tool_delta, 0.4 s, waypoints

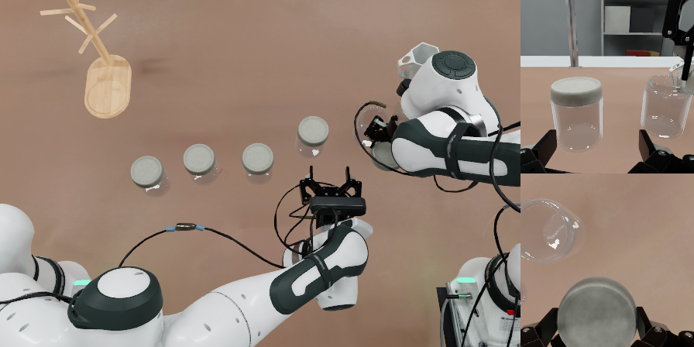R 301 905 395, -1 100 -3, 84 -1 -54, 83. L 163 960 382, 4 20 98, 100 -2 -4, 89. Camera 1042, -1 93 36, 100 1 0

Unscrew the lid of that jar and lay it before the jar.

R485510541500502538460 L496465526512495499500
